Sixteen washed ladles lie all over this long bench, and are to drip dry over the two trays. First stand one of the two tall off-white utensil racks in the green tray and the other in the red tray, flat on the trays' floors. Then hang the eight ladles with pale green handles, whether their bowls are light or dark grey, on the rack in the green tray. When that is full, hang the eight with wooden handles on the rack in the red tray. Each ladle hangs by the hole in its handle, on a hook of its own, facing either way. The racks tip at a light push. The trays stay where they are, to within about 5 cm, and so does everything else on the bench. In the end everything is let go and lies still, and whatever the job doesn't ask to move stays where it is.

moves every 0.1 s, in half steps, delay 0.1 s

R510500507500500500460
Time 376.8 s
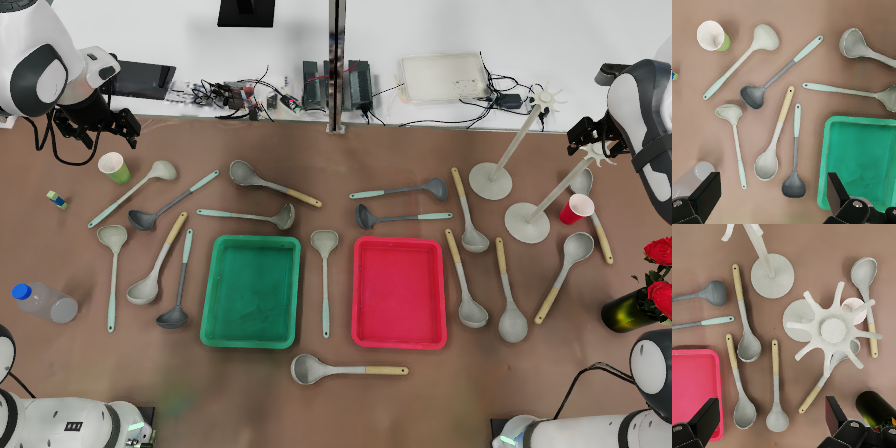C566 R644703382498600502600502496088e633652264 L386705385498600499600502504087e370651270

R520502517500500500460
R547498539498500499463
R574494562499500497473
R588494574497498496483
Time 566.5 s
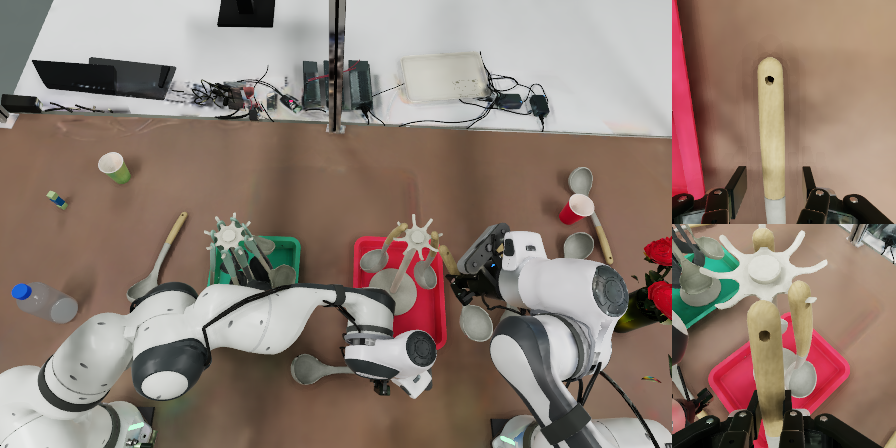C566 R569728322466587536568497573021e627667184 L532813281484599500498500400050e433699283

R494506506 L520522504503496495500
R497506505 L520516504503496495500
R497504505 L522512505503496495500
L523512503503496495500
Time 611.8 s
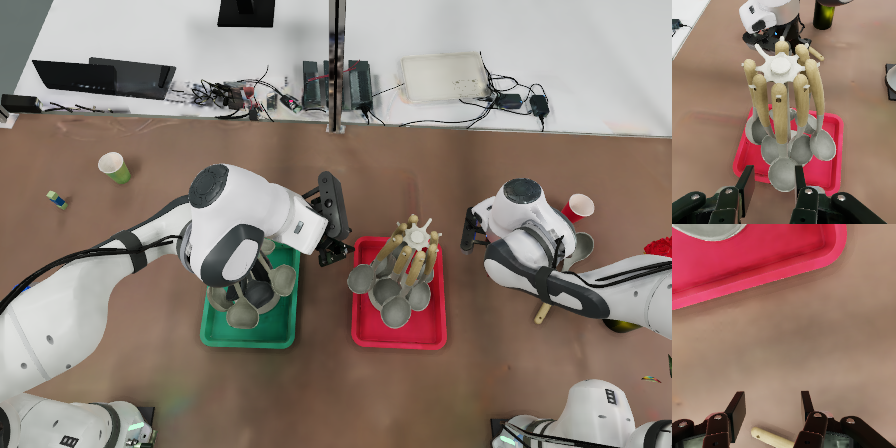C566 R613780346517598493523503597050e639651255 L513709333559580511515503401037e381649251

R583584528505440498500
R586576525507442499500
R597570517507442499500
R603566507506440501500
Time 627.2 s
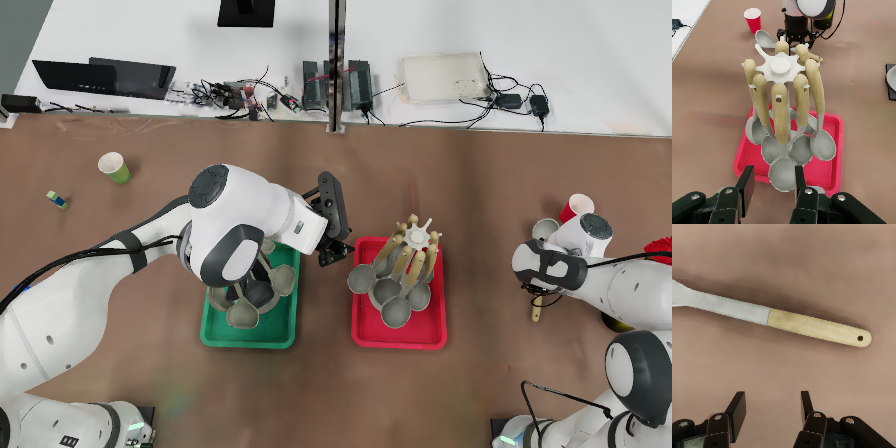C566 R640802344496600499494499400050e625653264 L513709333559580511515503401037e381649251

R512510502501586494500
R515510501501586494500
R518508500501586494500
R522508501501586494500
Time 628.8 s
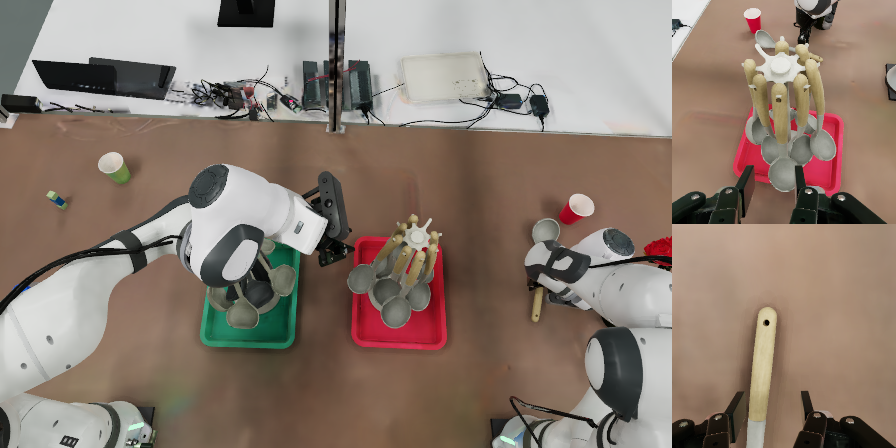C566 R653805337496600501401496516050e618654265 L513709333559580511515503401037e381649251

R523512508498518492500
R514510512498510495500e438528528
R512506515500506496500e447524524
R511502517
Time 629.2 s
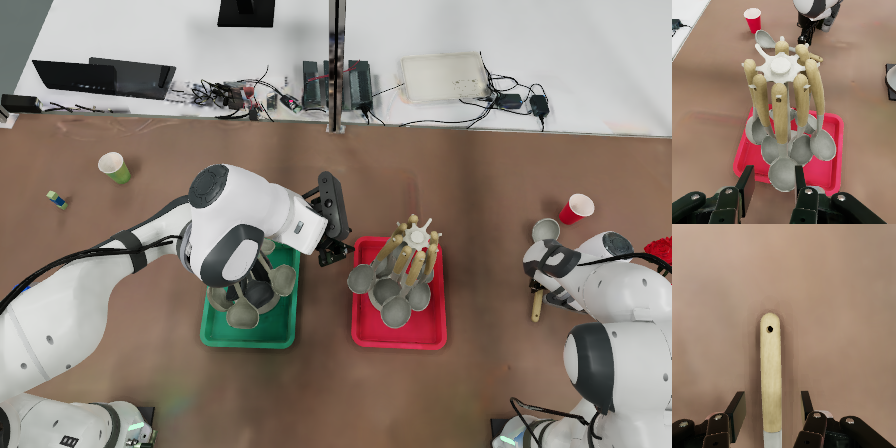C566 R655807336498600500404498527050e613656267 L513709333559580511515503401037e381649251

R511500517
R509498518
R507498517
R505498516
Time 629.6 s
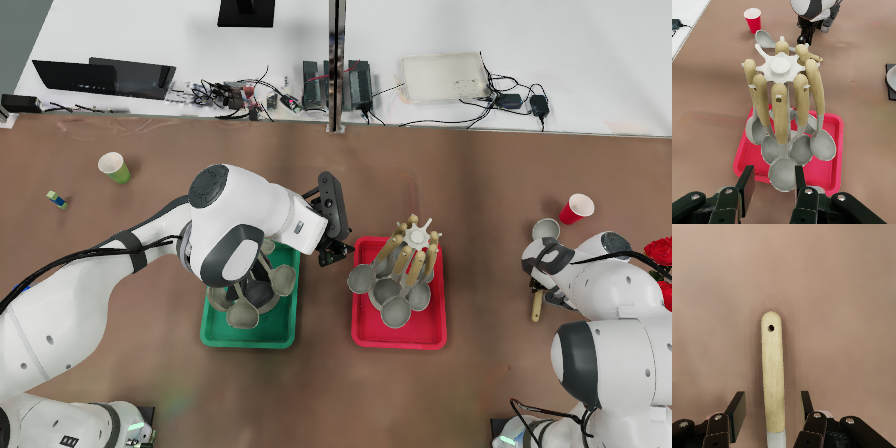C566 R655807336499600500404499528050e610657269 L513709333559580511515503401037e381649251

R506500510
R503502504
R502502501
hold
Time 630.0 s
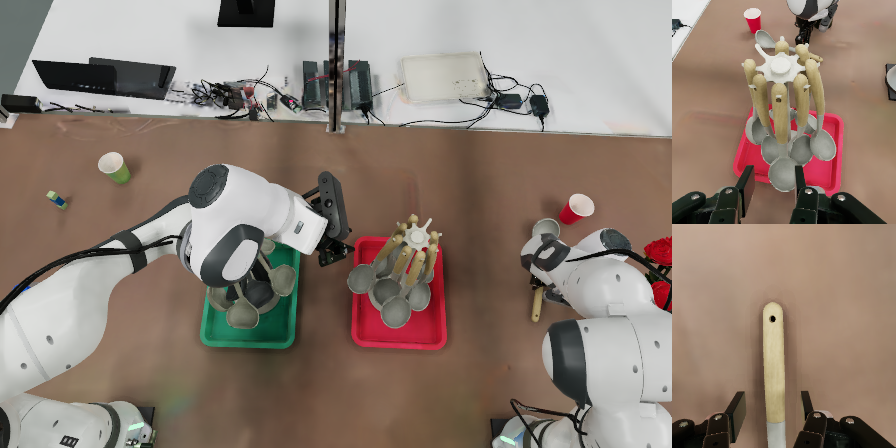C566 R656807338500600500404500526050e607658270 L513709333559580511515503401037e381649251

hold
hold
hold
R502516501
R503534504
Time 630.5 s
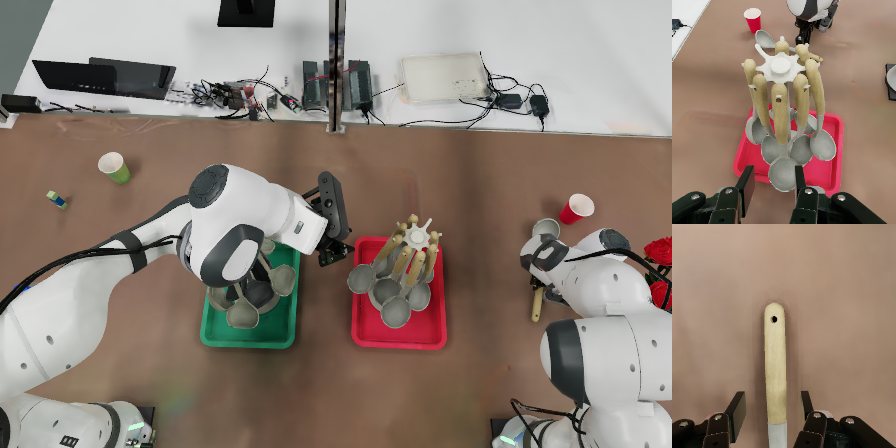C566 R656807338500600500404500526050e607659270 L513709333559580511515503401037e381649251

R504542505
R511544506
R513536505e478530538
R513528505501498494500e477526531
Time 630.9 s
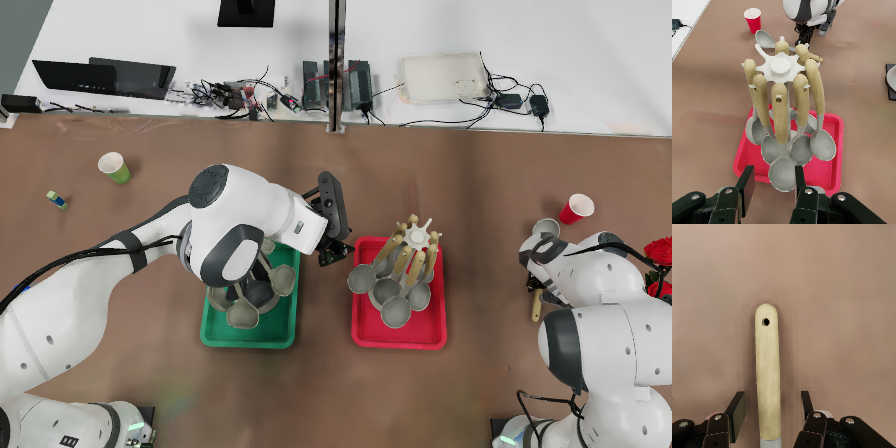C566 R655813338497600500404497527050e608661275 L513709333559580511515503401037e381649251

R511518501499498493500
R508512498499498493500
R508506498
R507504499
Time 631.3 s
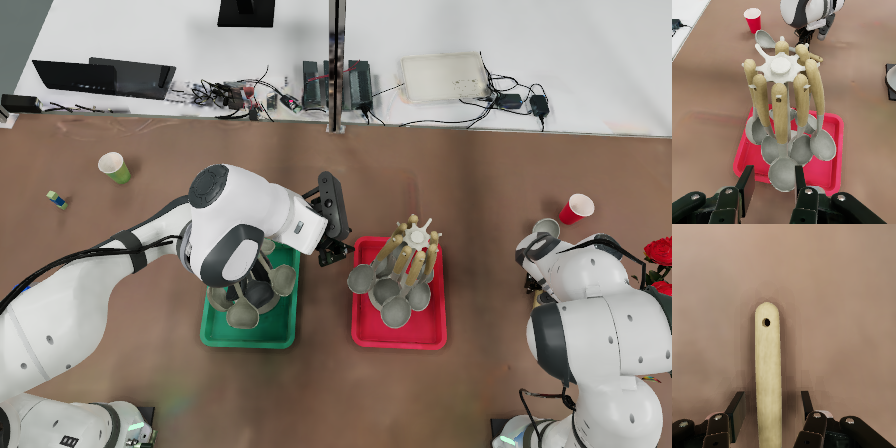C566 R655816338498600499404498526050e605664278 L513709333559580511515503401037e381649251

R506500501
R508500502
R508500502
R508500502
R506500501
R506500501
hold
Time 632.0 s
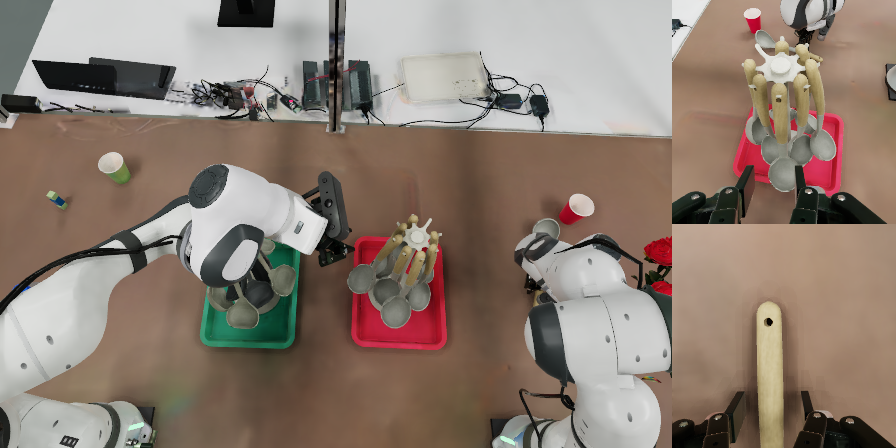C566 R656816338499600499403499526050e605664278 L513709333559580511515503401037e381649251

hold
hold
hold
hold
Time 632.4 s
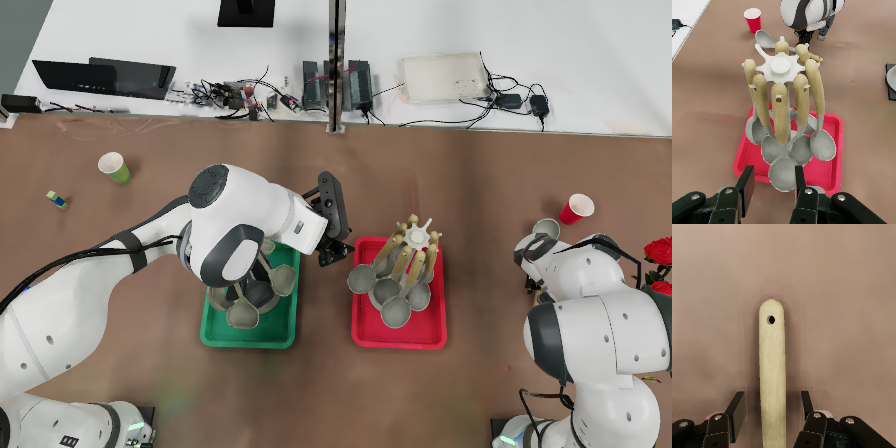C566 R656816338500600500403500526050e605664279 L513709333559580511515503401037e381649251

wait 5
R499500497500500500460
R499500497500500500460
R499500497500500500460
R499500497500500500463
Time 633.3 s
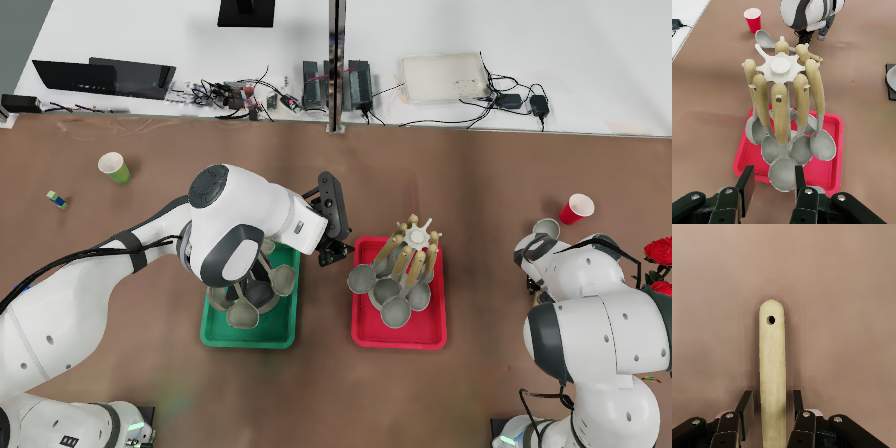C566 R656816338500600500403500526032e605664279 L513709333559580511515503401037e381649251

R498500499502500501473
R498500499502500501479
R498500499500500500479
R498500499500500500479
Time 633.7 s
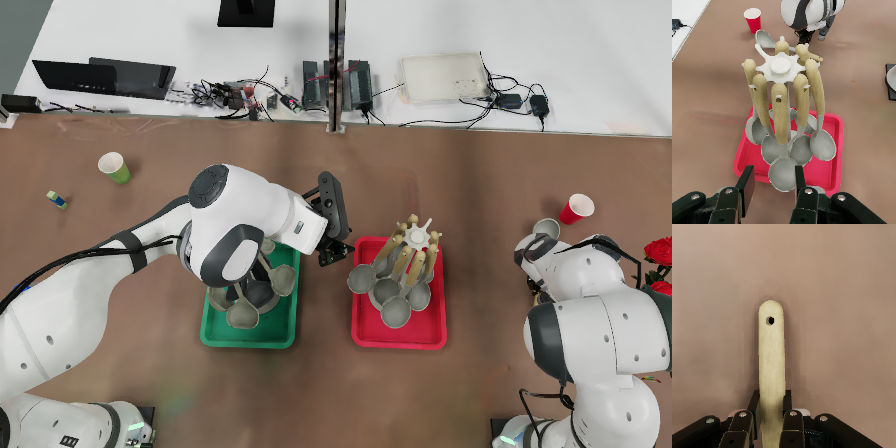C566 R656816338500600500403500526021e604664278 L513709333559580511515503401037e381649251

hold
R497482501500498500490
R495464502500494500490
R488446514500478500490
R480432525501466503490
R466428539500448504490
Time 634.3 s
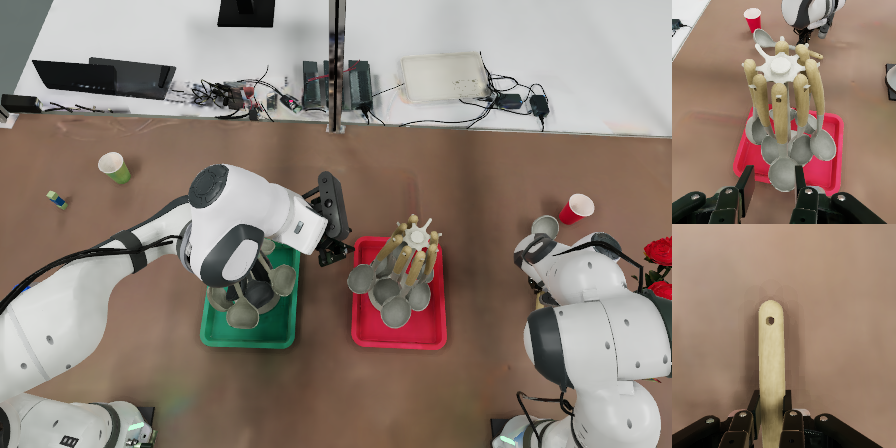C566 R657813339503600500402502519021e604663276 L513709333559580511515503401037e381649251

R458428546498432508490
R455434551496422507490
R458436557496418507490
R462440559497416505490
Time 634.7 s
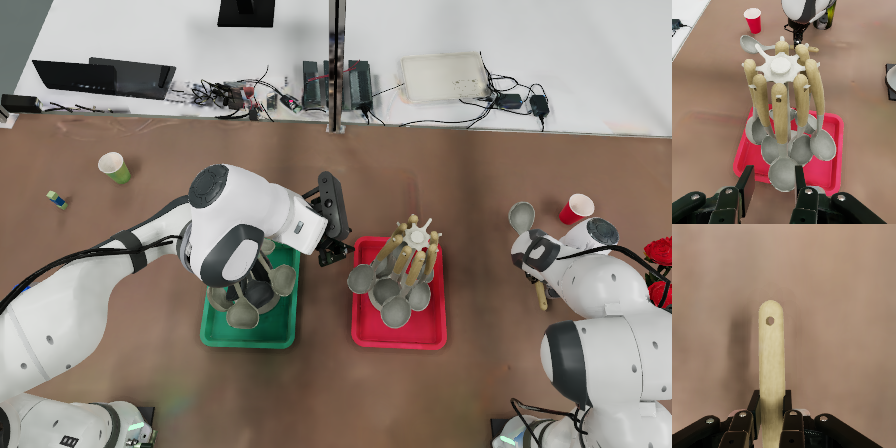C566 R651804345502600501401503485021e607658269 L513709333559580511515503401037e381649251

R466442559497414505490
R468446556495414504490
R469448554495414504490
R470444552496414503490
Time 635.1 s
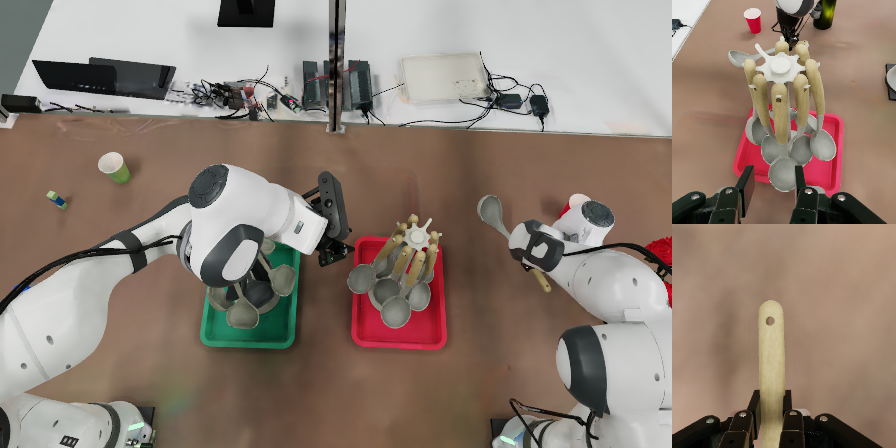C566 R645798354501600503417502445021e611656267 L513709333559580511515503401037e381649251

R477436549496414503490
R478428545496416503490
R478422541495416504490
R480420537495416504490
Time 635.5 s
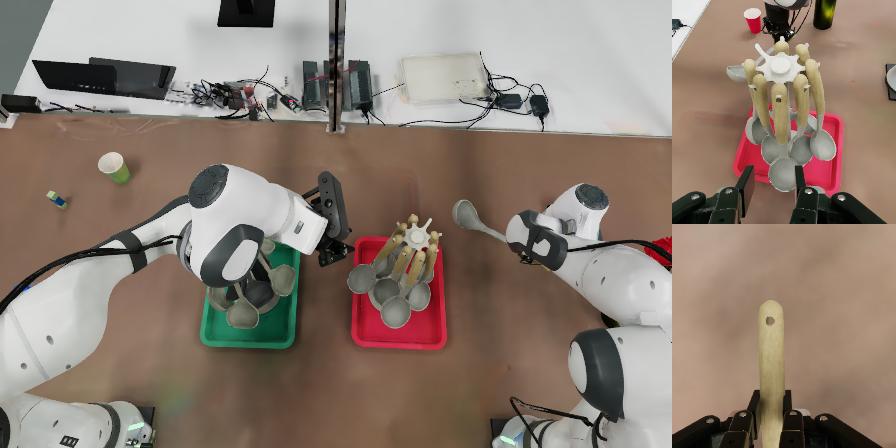C566 R639791361500600503449503414021e615655266 L513709333559580511515503401037e381649251

R481418535496416503490
R481420531495416502490
R481420526496416500490
R483422523495416497490
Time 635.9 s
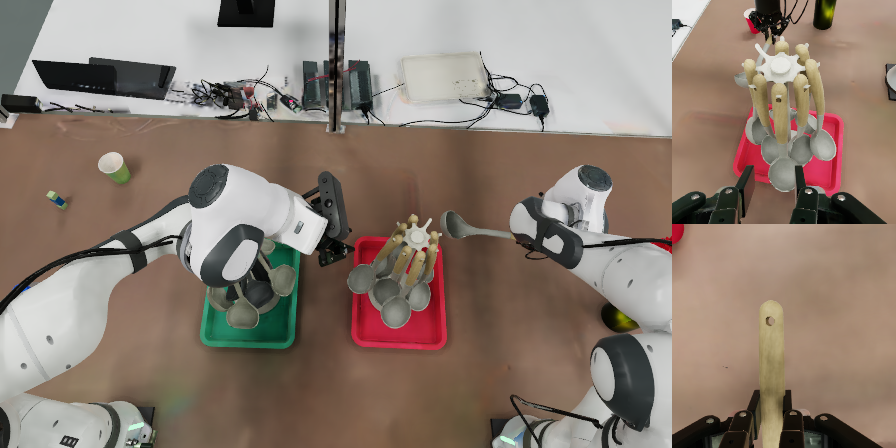C566 R634781367497600504490504401021e621653263 L513709333559580511515503401037e381649251

R484424521495414497490
R483426518494414494490
R483428518495416493490
R484432517496416491490
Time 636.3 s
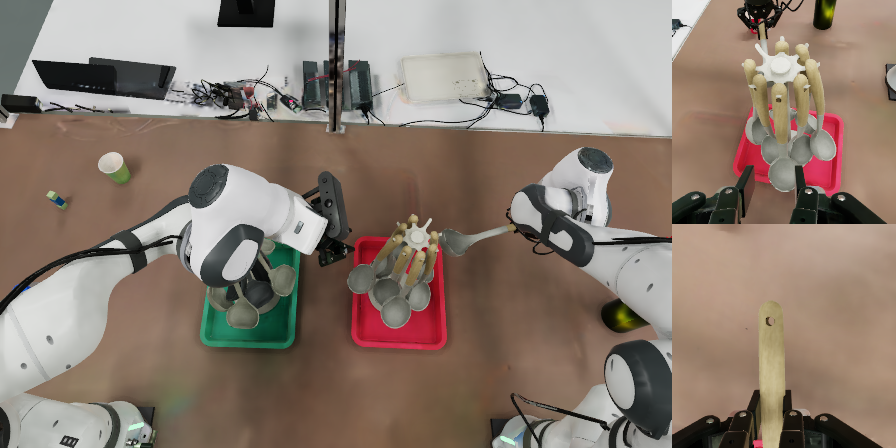C566 R628772371496600504534505406021e624652261 L513709333559580511515503401037e381649251

R483436516496416491490
R484440514498416490490
R484444514498416490490
R483446511499416488490
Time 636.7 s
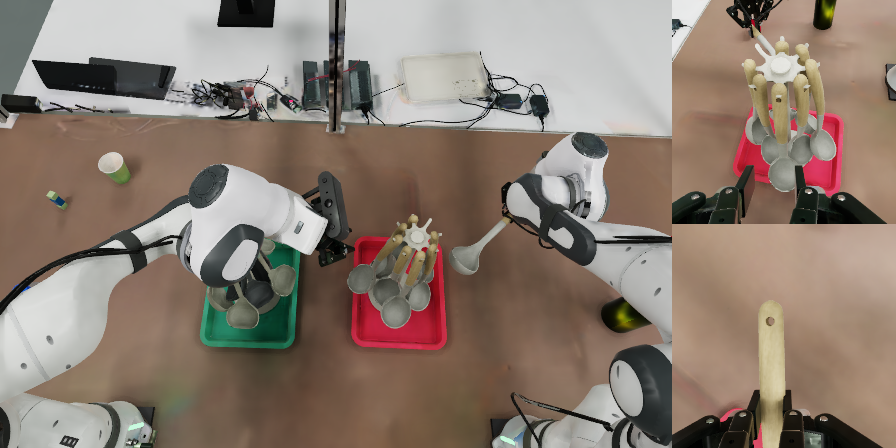C566 R621764374496600505571506430021e625652260 L513709333559580511515503401037e381649251

R481448510499416488490
R479448509502416488490
R479450509504418488490
R477450508506418489490
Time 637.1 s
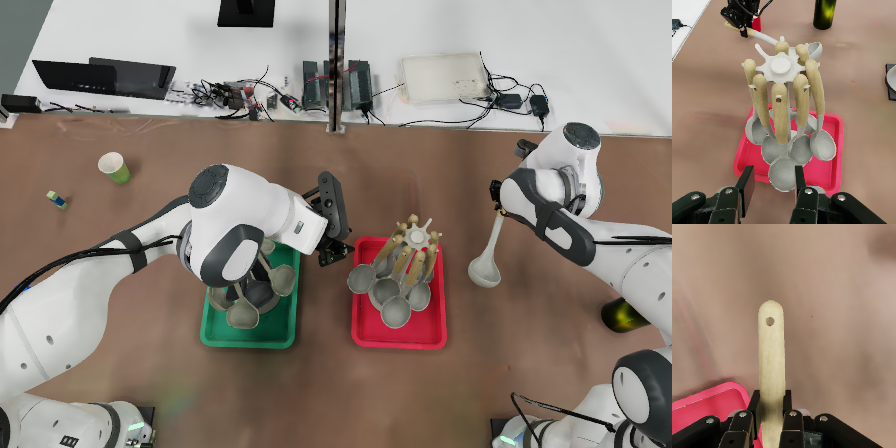C566 R614758377496600508594507467021e625651259 L513709333559580511515503401037e381649251

R476450507505416491490
R475452505506416492490
R473452504506416492490
R470454502507418495490
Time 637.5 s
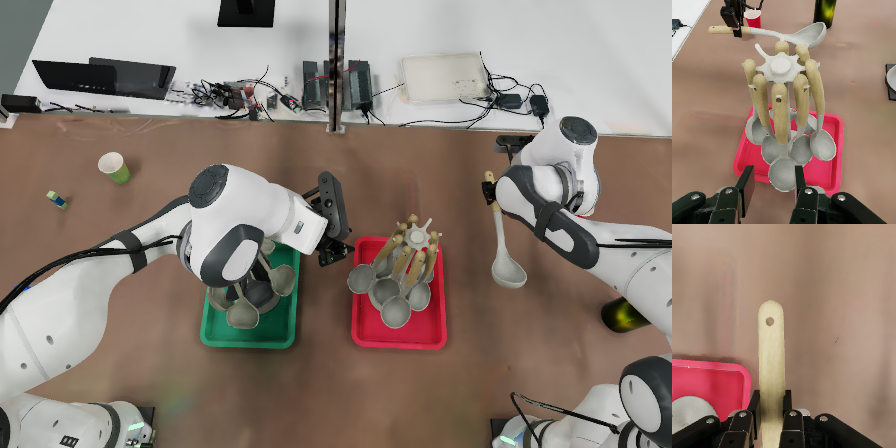C566 R607752380493599512599506510021e627651258 L513709333559580511515503401037e381649251

R466454500508418498490
R462452498509418500490
R459452496507418504490
R458452494508418506490
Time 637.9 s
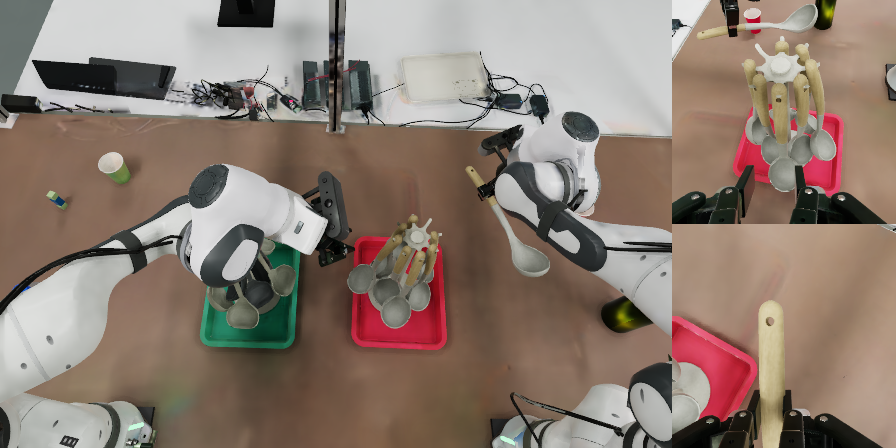C566 R601746381486598515586504551021e629650256 L513709333559580511515503401037e381649251

R457452491507418508490
R457454486508418511490
R458454485507418513490
R457456482507420517490
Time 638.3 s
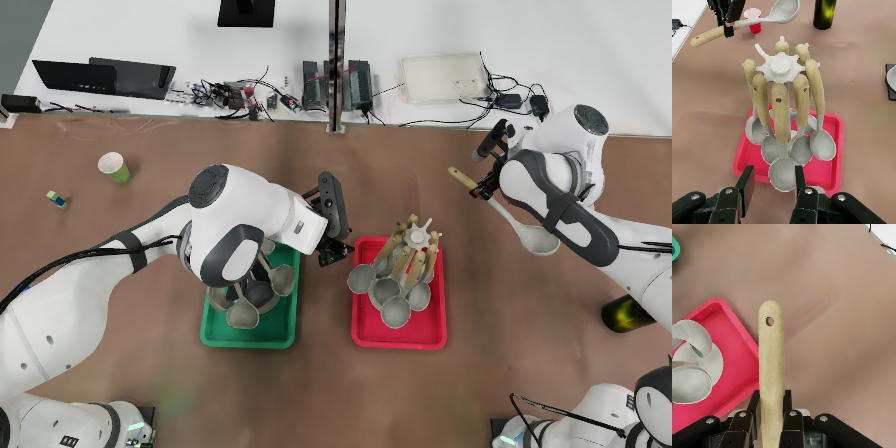C566 R592740380474596513557504582021e630650256 L513709333559580511515503401037e381649251

R460456481506420519490
R465458481505420521490
R466462482503420520490
R468466483500422521490
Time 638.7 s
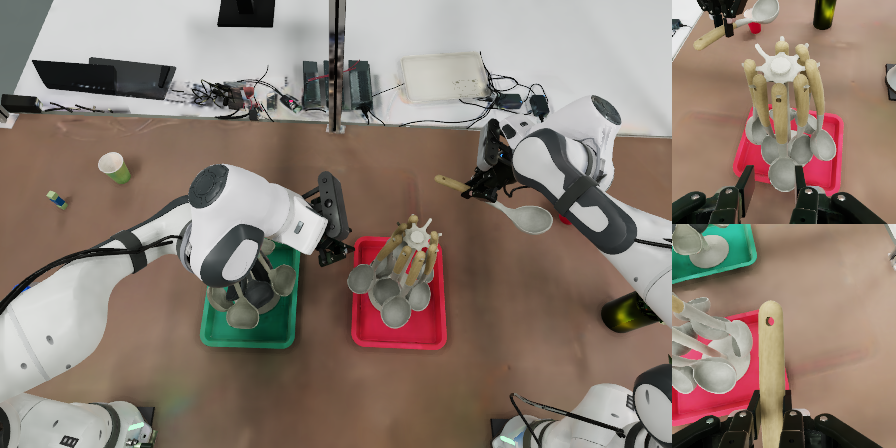C566 R584733376456590504518504598021e629650257 L513709333559580511515503401037e381649251

R470472484499422522490e430528572
R471476482494422524490e425538590
R472480481491422525490
R471486478486422527490
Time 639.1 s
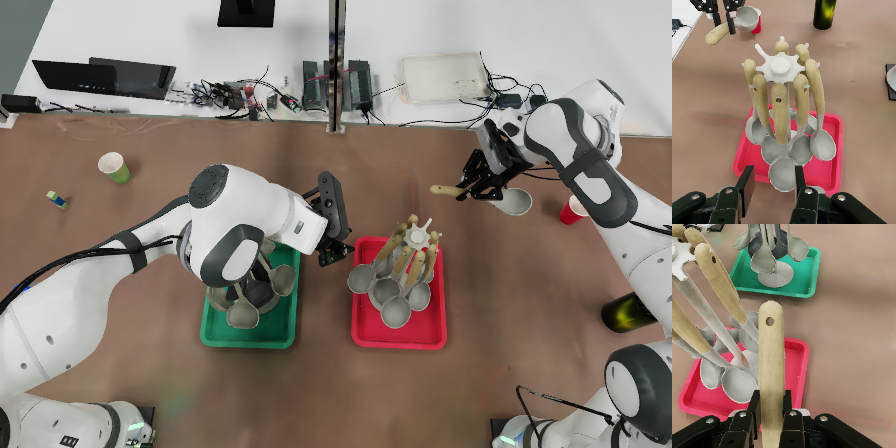C566 R577727370444581485477502597021e623653263 L513709333559580511515503401037e381649251

R469490477482422525490
R470494475479424523490
R472500476476428519490
R478506477476436515490
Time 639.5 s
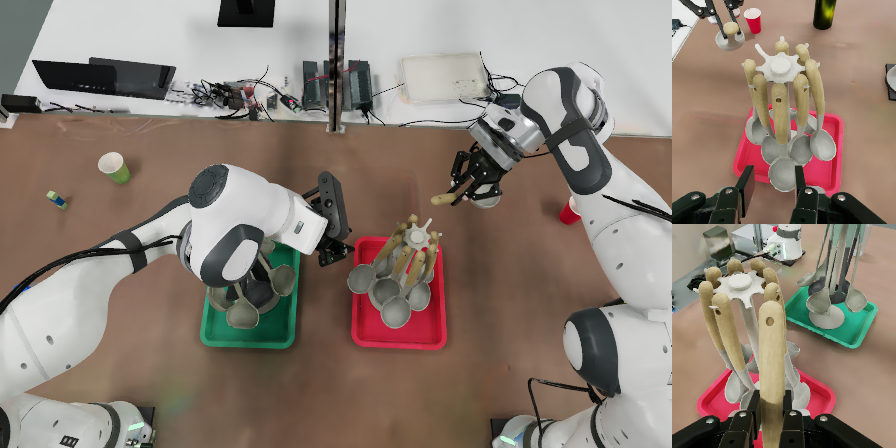C566 R570723364441569458442500582021e615660276 L513709333559580511515503401037e381649251

R483510477477444510490
R491512482481458506490
R498512483484468501490
R506510489488480498490
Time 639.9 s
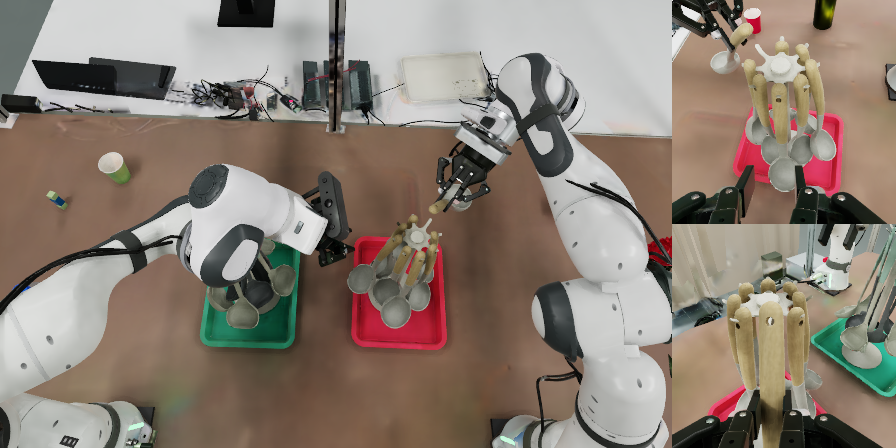C566 R565724360448560439424499564021e611669289 L513709333559580511515503401037e381649251

R511506492490486497490
R514502494491492495490
R516500495492494494490
R518500496492496494490
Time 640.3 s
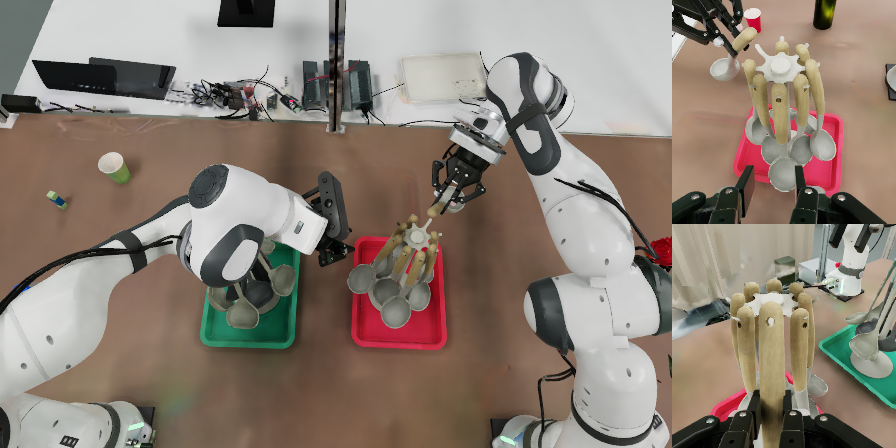C566 R564725359451558435420499560021e610672292 L513709333559580511515503401037e381649251

R516500495492496494490
R516502495492496494490
R516502495492496494490
R514504499492496494490
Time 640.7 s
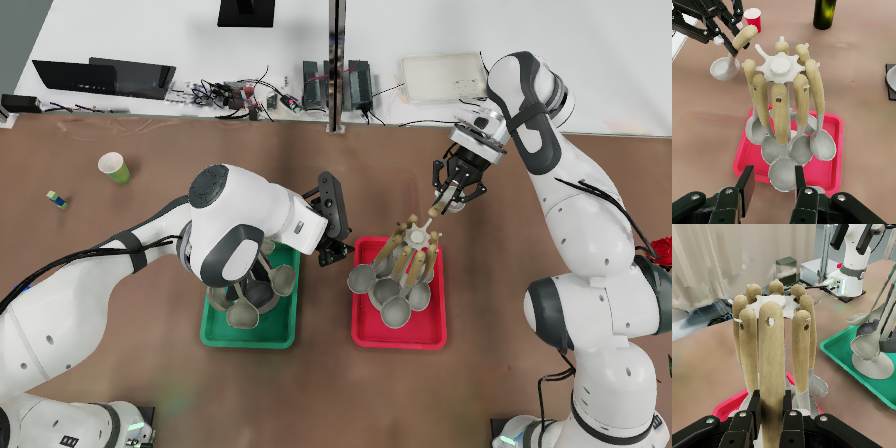C566 R564724359451558434420500559021e610673292 L513709333559580511515503401037e381649251

R512506499494498494490
R504504500
hold
hold
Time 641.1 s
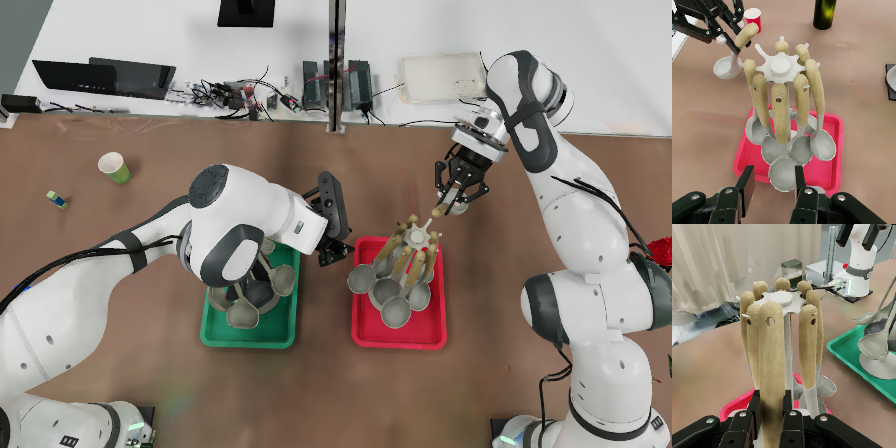C566 R566726359453557432419503558021e610675294 L513709333559580511515503401037e381649251

R498494499
R501496498
hold
hold
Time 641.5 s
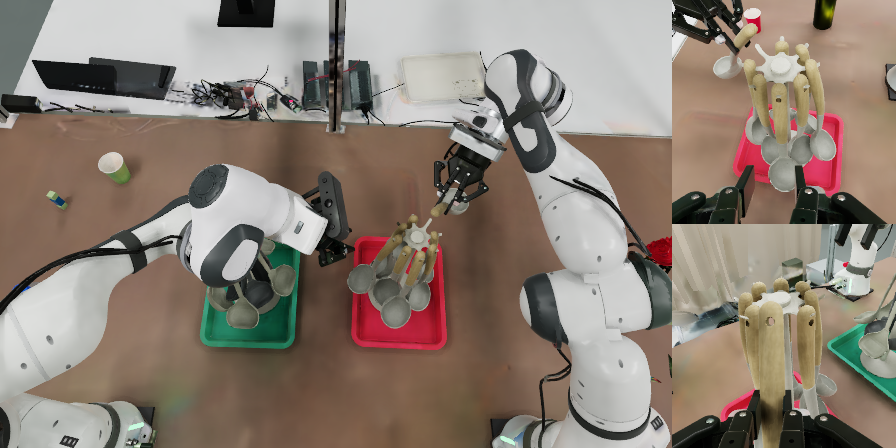C566 R566725359454557432419504558021e610675294 L513709333559580511515503401037e381649251

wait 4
R496502495
R492504494
R492504494
R492504494
R492504494
R494504494
R494504494
R494504494
R496502495
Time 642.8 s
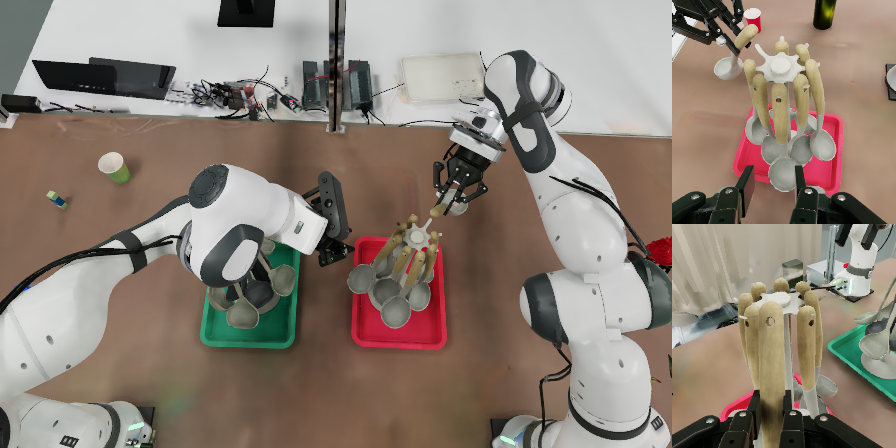C566 R565725359454556431419504558021e610675294 L513709333559580511515503401037e381649251

R495502497
hold
hold
hold
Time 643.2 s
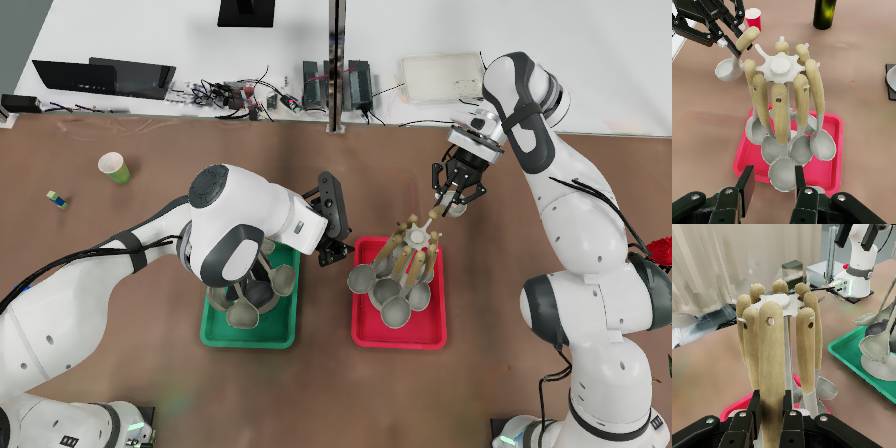C566 R564726358454556432419504558021e610675294 L513709333559580511515503401037e381649251

R504502502
R504502502
hold
hold
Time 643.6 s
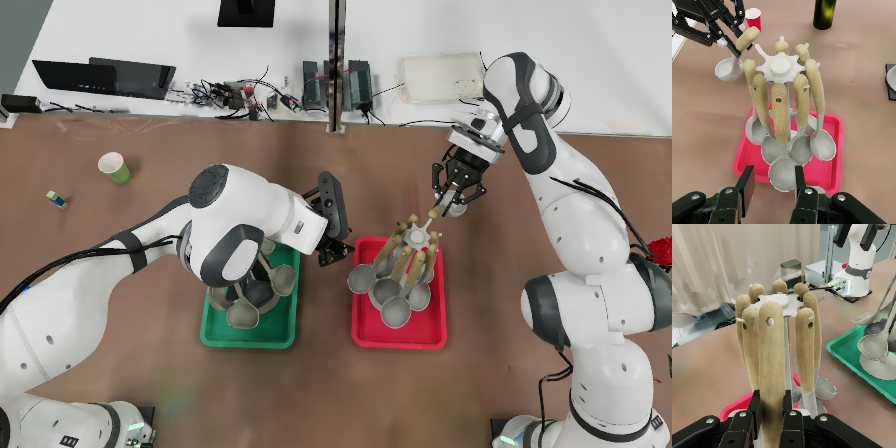C566 R564726358453557432419503559021e610674293 L513709333559580511515503401037e381649251

hold
R490520488
R477538474
R478534473
R485522476
R493508487
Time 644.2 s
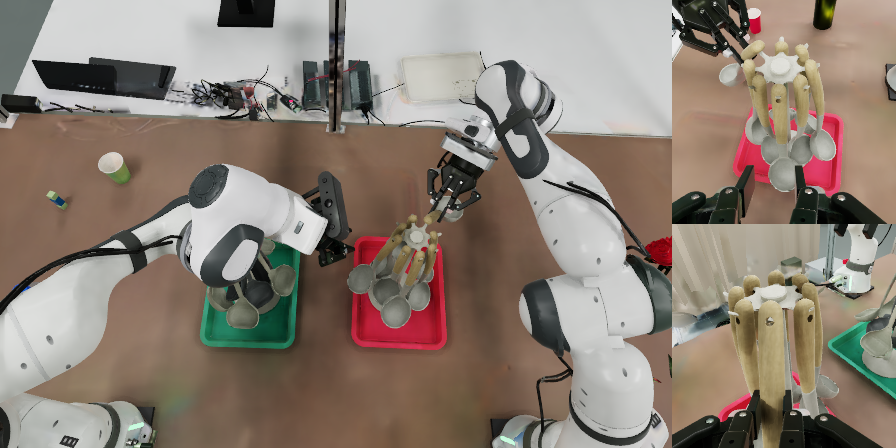C566 R562730356454557432419505559021e608673291 L513709333559580511515503401037e381649251

hold
hold
hold
hold
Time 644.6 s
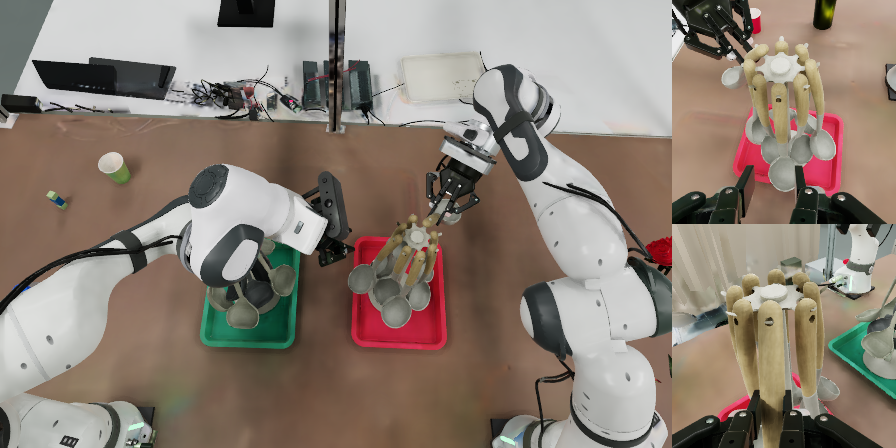C566 R562730355454557432419504559021e608672290 L513709333559580511515503401037e381649251

hold
hold
hold
hold
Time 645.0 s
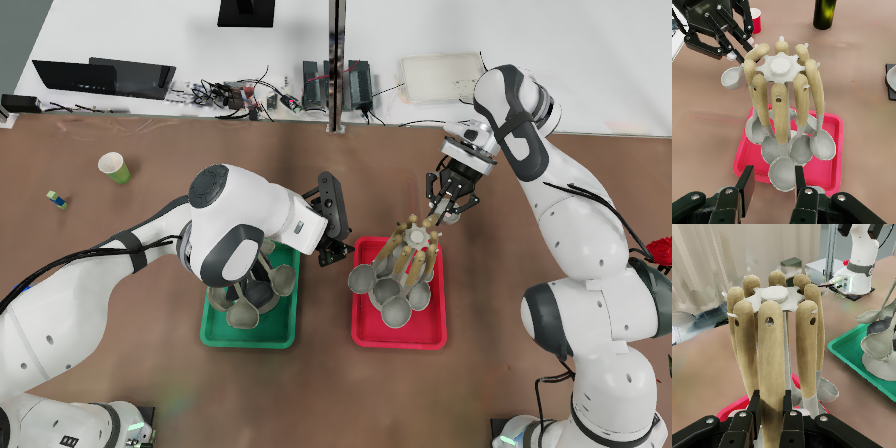C566 R562730355454557432419503558021e608672290 L513709333559580511515503401037e381649251

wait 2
R501502503500500500516
R501502503500500500516
R501502503500500500516
R501502503500500500509
